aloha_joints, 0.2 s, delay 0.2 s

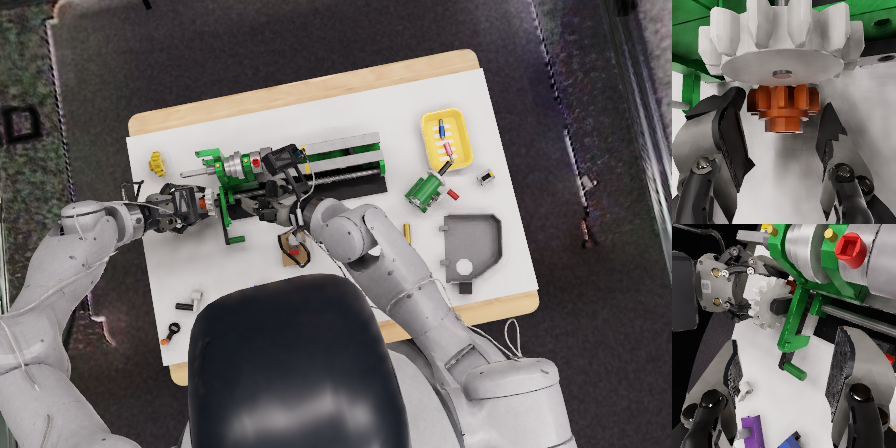R joints -81 -83 63 -99 -47 8 46, 410 50 158, 50 68 -54, 31 -72 -62, 58. L joints 31 -56 9 -44 79 -24 42, 445 172 43, 18 -77 -61, -95 2 -31, 42. Camera 155 -49 1361, 14 -3 -99, -20 -98 0
[0.543, -0.983, 0.154, -0.776, 1.387, -0.421, 0.727, 0.35, -1.416, -1.445, 1.095, -1.734, -0.819, 0.139, 0.802, 0.48]

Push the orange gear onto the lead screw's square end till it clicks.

[0.543, -0.995, 0.153, -0.775, 1.385, -0.421, 0.726, 0.00, -1.416, -1.445, 1.095, -1.734, -0.819, 0.139, 0.803, 0.48]
